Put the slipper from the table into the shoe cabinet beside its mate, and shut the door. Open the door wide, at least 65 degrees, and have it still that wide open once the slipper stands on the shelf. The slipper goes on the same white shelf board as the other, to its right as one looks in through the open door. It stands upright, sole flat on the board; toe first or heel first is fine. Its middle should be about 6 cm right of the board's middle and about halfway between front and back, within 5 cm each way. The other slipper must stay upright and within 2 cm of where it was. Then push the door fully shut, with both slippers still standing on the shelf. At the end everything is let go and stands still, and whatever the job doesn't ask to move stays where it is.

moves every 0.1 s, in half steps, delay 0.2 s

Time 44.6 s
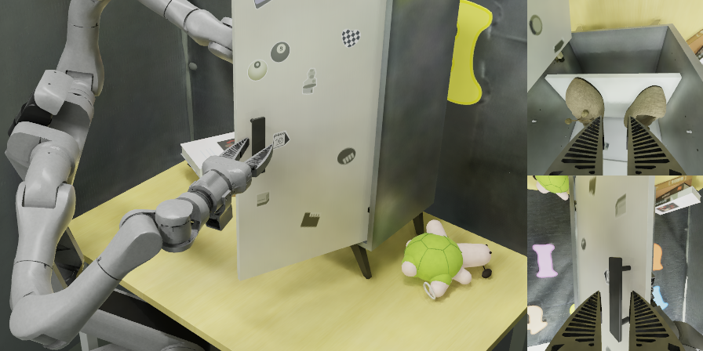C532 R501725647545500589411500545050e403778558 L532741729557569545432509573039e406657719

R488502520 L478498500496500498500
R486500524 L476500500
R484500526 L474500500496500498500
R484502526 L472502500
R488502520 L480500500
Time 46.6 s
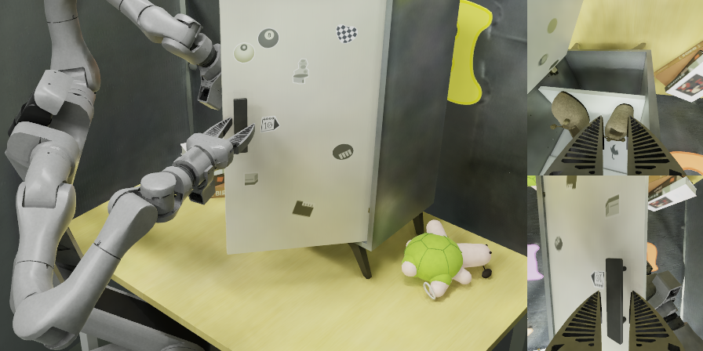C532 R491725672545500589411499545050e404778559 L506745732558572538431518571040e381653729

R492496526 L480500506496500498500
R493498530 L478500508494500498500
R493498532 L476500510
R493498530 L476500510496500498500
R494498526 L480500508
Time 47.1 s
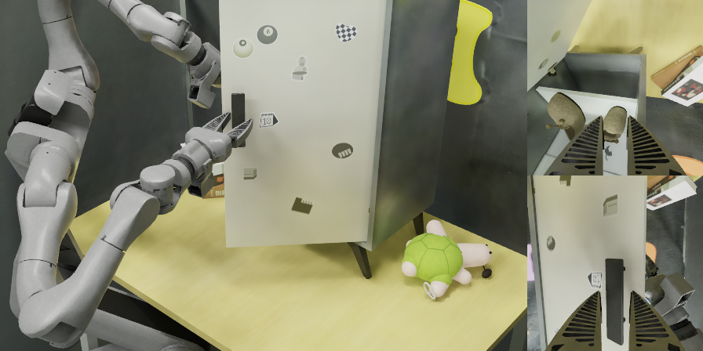C532 R490725679545500589411499545050e407777559 L500745734559572537431521569040e374653732

R494498526 L480500508494500498500
R495498530 L478500510494498498500
R495496532 L476500508
R495494530 L476500510496500498500
R496496526 L480500510e476508528
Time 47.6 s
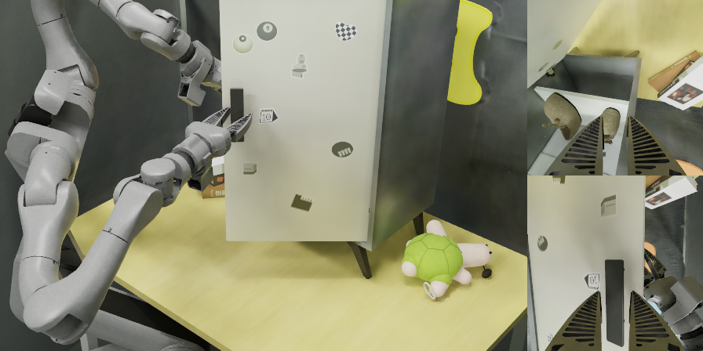C532 R489725686545500589411499545050e410774558 L494746736559573535431524568040e367655737

R496496526e524494504 L480500508494500500500
R498496528e530496507 L478498510494500498500
R497492530 L478496510
R497490530 L478496510496500498500
R496490526 L482498510
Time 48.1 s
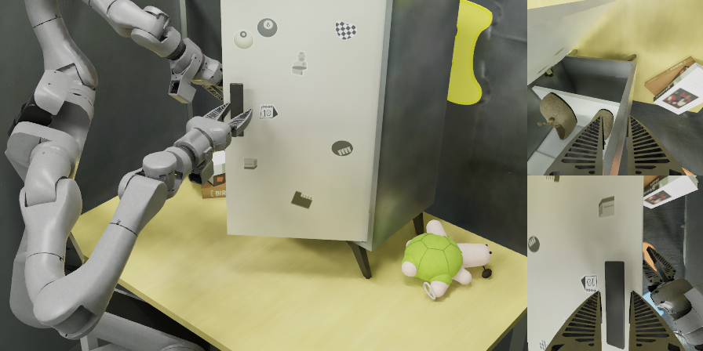C532 R489726693545501589411499545050e414771558 L487746739559574532430527566040e361657742

R498490524e534504515 L482498510496500498500
R500492528e542510521 L478498512
R499490530 L476496512496502498500
R499488530 L478496512496502498500e473522546
R502488524 L482496508496500498500e481520542
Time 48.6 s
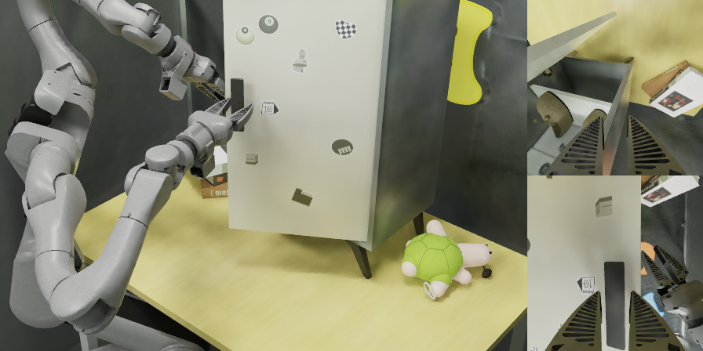C532 R490726700545501589411498545050e422770560 L481747742559574530430530564040e353660747

R502486524 L484496508
R504490526 L482494512496500496500
R504490528 L480494514
R503490530 L478494512496502496500e471532539
R504490524 L482494510e477530538
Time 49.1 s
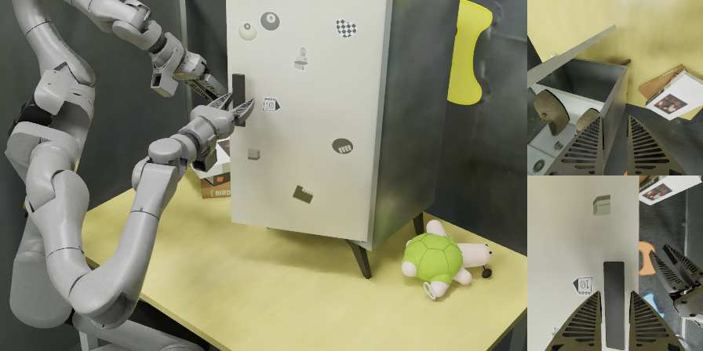C532 R491726707545501589411498545050e429770565 L476746745560575528429533562040e347666755

R506490524 L494494502
R510494526 L502496500
R508492528
R508490528
R506490524
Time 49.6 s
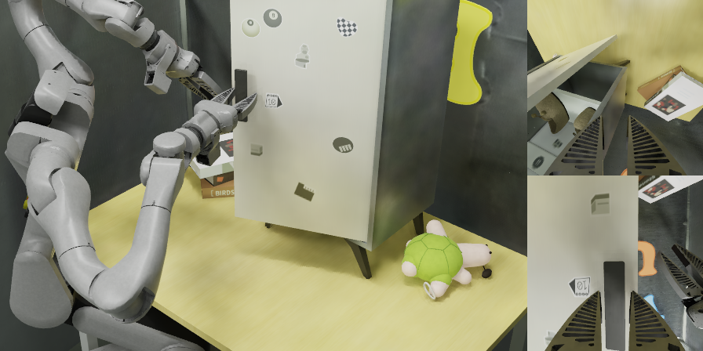C532 R492726713545501589411499545050e437772571 L472746747561575527430535562040e343670760

R508492524500504496500
R512494526500506496500
R508492528500506496500 Le506502512
R510492528500506498500 Le506502512
R506492524500506498500
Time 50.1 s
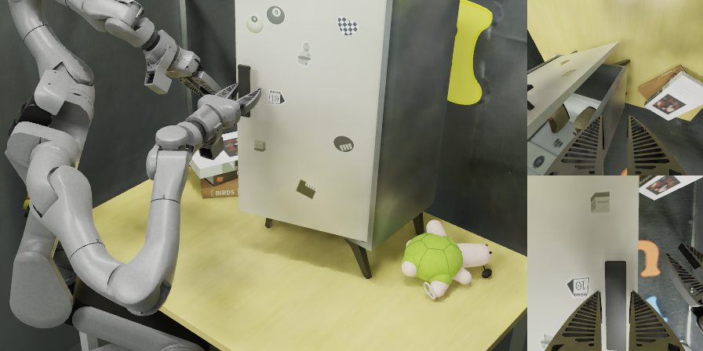C532 R495726720548500588412499548050e444773579 L473746747561574527430535562040e343670760

R508492522500506498500
R510492526500506496500
R512492528500508496500
R512492528500508498500
R506490518
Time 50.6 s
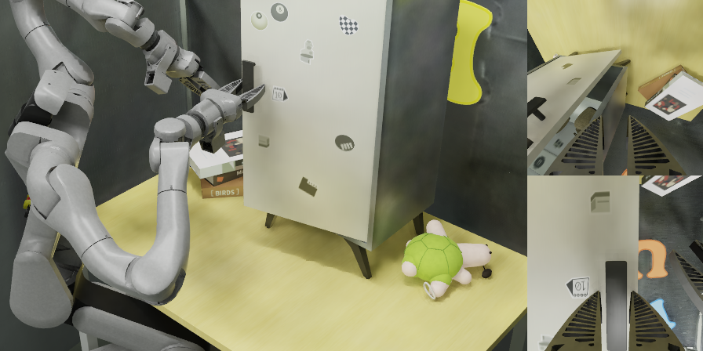C532 R498726726553500585415499553050e450774587 L473746747561574526430535563040e343670761

R506490518500504498500
R514496522500506498500
R512492528500506496500
R514492526500508498500
R508492520
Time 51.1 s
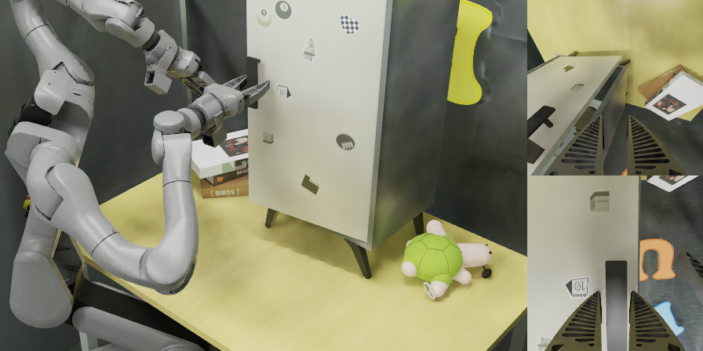C532 R501726731558501582418499558050e454774596 L473746747561574526430535563040e344670762

R508492520500504496500
R514494522500506496500
R516494524500508498500
R516492524500508498500
R510492520
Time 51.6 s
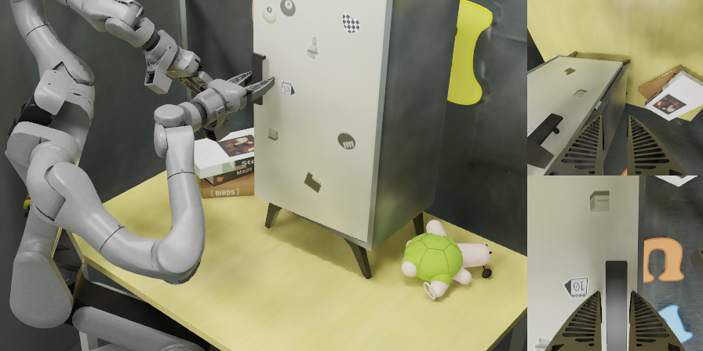C532 R504726736562500578422499562050e457774604 L473746747561574526430535563040e344670762

R506492516500504498500
R508494512
R506494512
R506494508500502498500
R502494508e502502518
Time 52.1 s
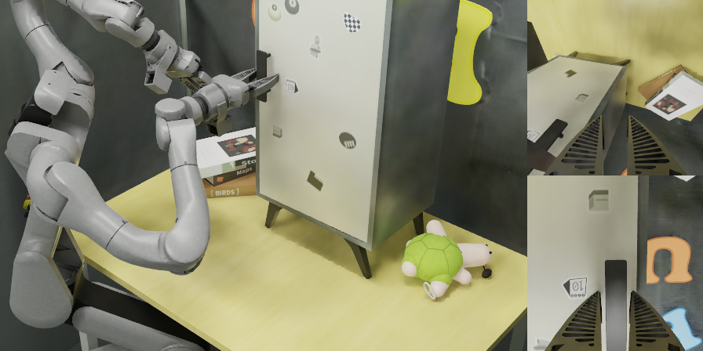C532 R507725740566500576424499566050e458773611 L473746747561574526430535563040e344670762

R502494506
R498496498
R494496492
R490496486
R486500484
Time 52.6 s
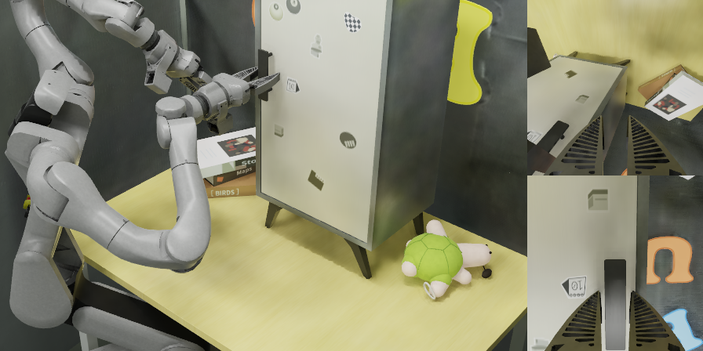C532 R507725741566500575425500566050e458774612 L473746747561574526430535563040e344670762

R484500484
R486500486
R488500486
R488500488
R492500492
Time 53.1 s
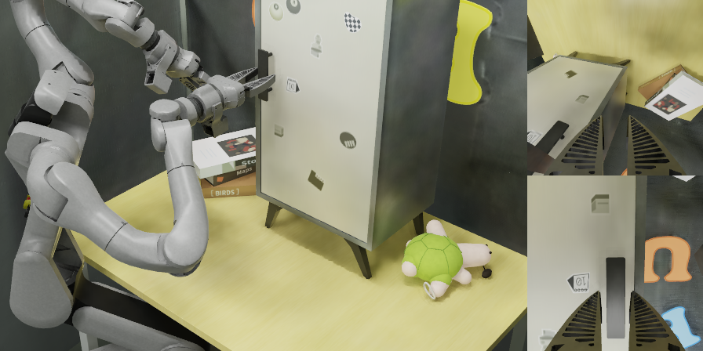C532 R504725738566500575425500566050e458774610 L473746747561574526430535563040e344670762

R492500492
R492500492
R492500492 Le506502508
R492500492 Le506502508
R492500492
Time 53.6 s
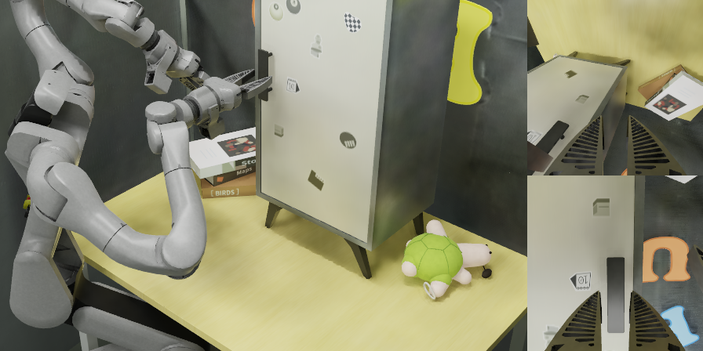C532 R502725735566500575425500566050e457775608 L473746747561574527430535563040e344670762

R494500494
R494500494
R494500494
R496498494
R496498496
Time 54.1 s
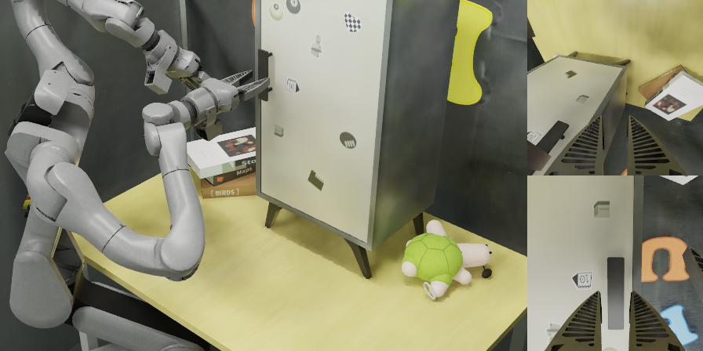C532 R501725734566500575425500566050e457775607 L473746747561574526430535563040e344671763

R494500496
R494500496
R494500494
R496500494
R496500494
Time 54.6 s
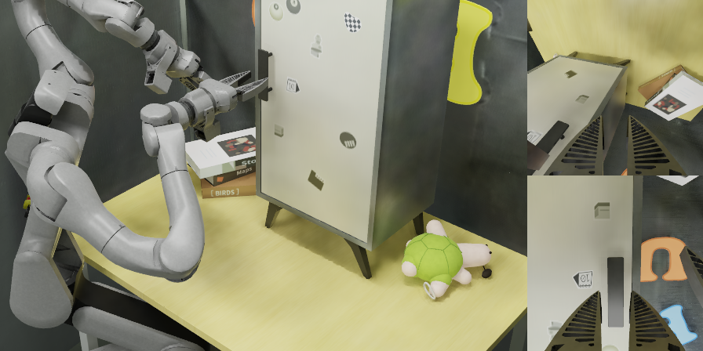C532 R500725733566500575425500566050e457775606 L473746747561574526430535563040e344671763

R494498496
R494498496
R496498498
hold
hold
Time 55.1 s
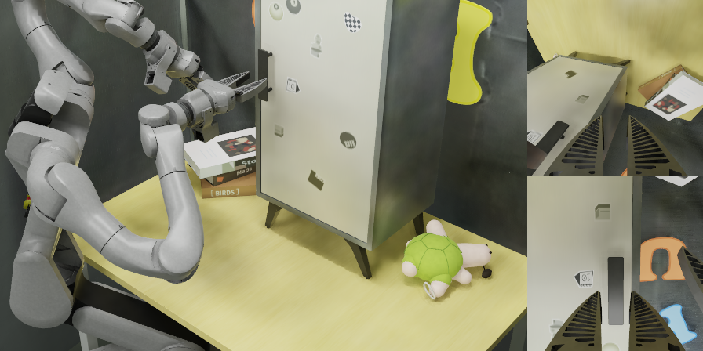C532 R499725732566500575425500566050e456775606 L473746747561574526430535563040e344671763

hold
hold
hold
hold
hold
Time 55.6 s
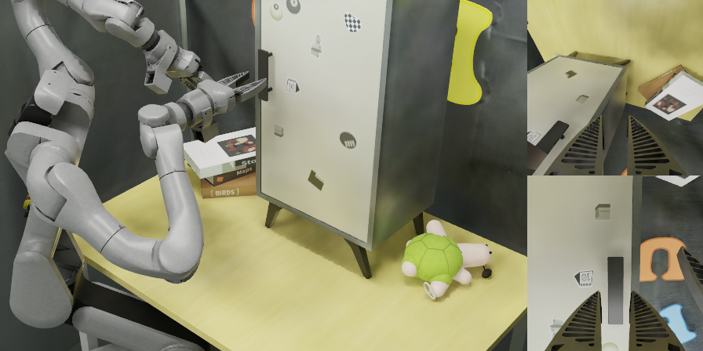C532 R499725732566500575425500566050e456775606 L473746747561574526430535563040e344671763

hold
hold
hold
hold
hold
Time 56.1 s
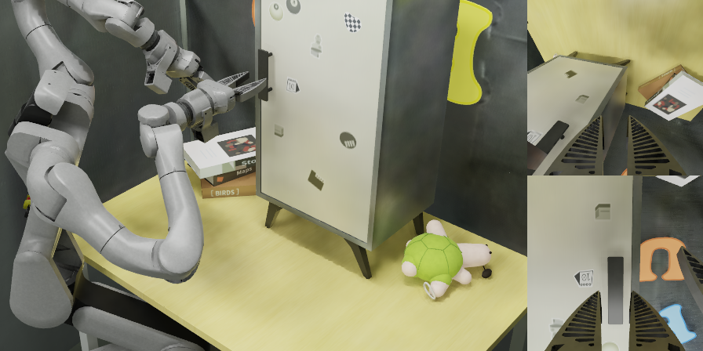C532 R499725732566500575425500566050e456775606 L473746747561574526430535563040e344671763

hold
hold
hold
hold
hold
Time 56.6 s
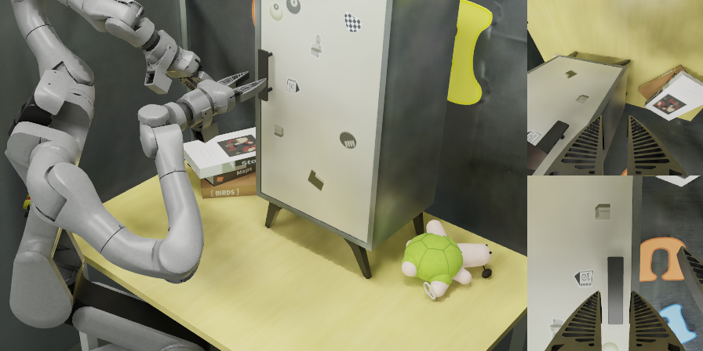C532 R499725732566500575425500566050e456775606 L473746747561574526430535563040e344671763

done
